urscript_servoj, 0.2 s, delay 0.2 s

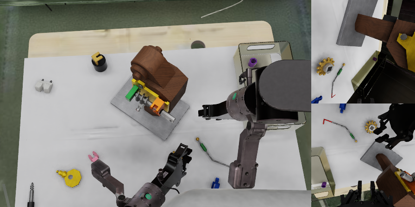R joints 94 46 -109 -123 -17 -6 62, 322 -71 253, 17 18 -97, 1 98 19, 17. L joints 33 27 37 -121 -112 -11 17, 251 -13 152, 65 -57 -50, 61 0 79, 19. Camera 112 64 964, 32 -1 -95, -3 -100 0
servoj([1.6421, 0.7953, -1.9048, -2.1434, -0.3027, -0.1043, 1.0819]) # right
rq_move(193) # right
servoj([0.5726, 0.4733, 0.6544, -2.1162, -1.9537, -0.1872, 0.2961]) # left
rq_move(187) # left

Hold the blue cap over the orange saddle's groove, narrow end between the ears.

servoj([1.6473, 0.7952, -1.9096, -2.1425, -0.3023, -0.1041, 1.0796]) # right
rq_move(190) # right
servoj([0.4436, 0.3897, 0.6519, -2.1639, -2.0146, -0.2318, 0.7576]) # left
rq_move(189) # left
